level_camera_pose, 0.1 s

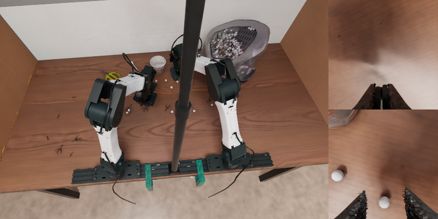R 59 828 711, -16 90 41, 92 -1 39, 33. L -104 833 526, 2 99 16, 94 4 -34, 2. Camera 879, -2 86 51, 100 2 0
R515707428484590541592499539033 L474708381502599516594504466002

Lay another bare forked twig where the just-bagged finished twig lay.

R515713425483591539591499540033 L475713379504599513594501465000
